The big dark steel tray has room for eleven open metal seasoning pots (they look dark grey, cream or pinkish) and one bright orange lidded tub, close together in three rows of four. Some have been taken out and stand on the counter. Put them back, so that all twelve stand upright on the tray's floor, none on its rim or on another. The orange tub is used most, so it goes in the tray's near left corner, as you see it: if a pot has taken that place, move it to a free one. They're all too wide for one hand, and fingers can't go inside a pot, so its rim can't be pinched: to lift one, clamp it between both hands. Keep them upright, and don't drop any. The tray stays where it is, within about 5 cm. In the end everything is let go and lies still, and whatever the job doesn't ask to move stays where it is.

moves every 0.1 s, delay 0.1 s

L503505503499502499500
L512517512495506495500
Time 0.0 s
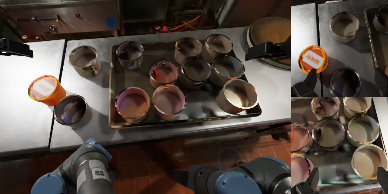C564 R591588329501588547600500497088 L406582327497586551600503500087

L527536523490513490500
L545555532485520485500
L563570533481525483500
L579581529477528482500
L591587518474529483500
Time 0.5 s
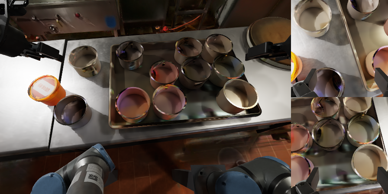C564 R591588329501588547600500497088 L427606338527593526594480473087

L596587505473529485500
L593582491474527488500
L583571482477523491500
L565555479481518494500
L542535484488511496500
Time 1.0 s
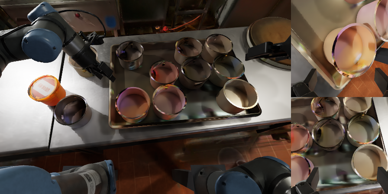C564 R591588329501588547600500497088 L465640335545586477573450454087

L519516492494505498500
L505504498
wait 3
R497501501
R490506506500501502500
R479512512500502505500
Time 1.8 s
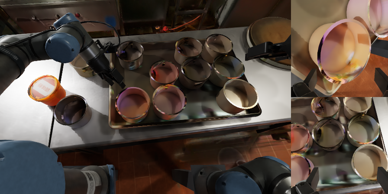C564 R590588329501588547600500497088 L470644333545584470570446453087

R467520517500504508500
R455525519500505510500
R444531520500506512500
R435536518499506514500
R428540514498507515500
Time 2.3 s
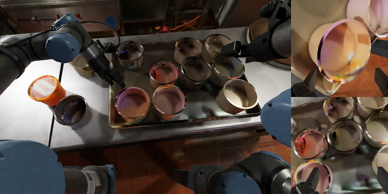C564 R569600337490587548598517489088 L470644333545584470570446453087

R423543508496507516500
R420545502495508516500
R420547494494508517500
R421546486493508516500
R425546478491508516500
